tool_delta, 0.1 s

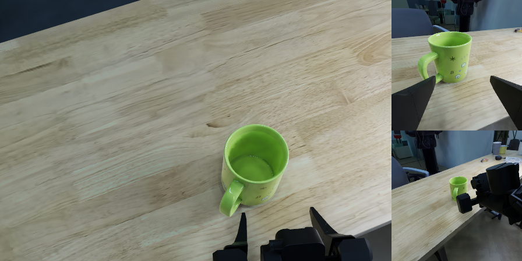R 109 664 203, -8 36 93, 100 0 8, 86. Camera 721, 0 89 45, 100 0 0

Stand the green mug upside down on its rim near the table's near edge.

R502501520500503500500
